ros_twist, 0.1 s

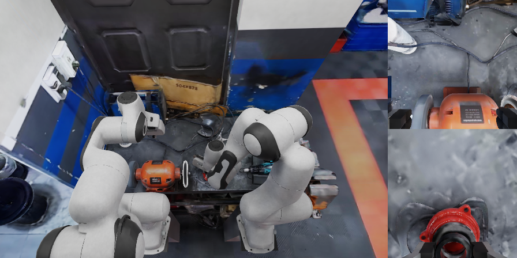R 229 -39 43, -13 7 -99, -49 -87 0, 31. L 322 267 319, -1 2 -100, 0 -100 -2, 78. Camera -143 24 1181, 50 1 -87, -1 -100 -2

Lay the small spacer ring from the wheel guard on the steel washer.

right_twist: {linear: {x: 0.002, y: 0.005, z: 0.000}, angular: {x: 0.01, y: -0.03, z: -0.05}}
right_gripper: {position: 0.054}
left_twist: {linear: {x: 0.000, y: 0.000, z: 0.000}, angular: {x: 0.00, y: 0.00, z: 0.00}}
left_gripper: {position: 0.078}
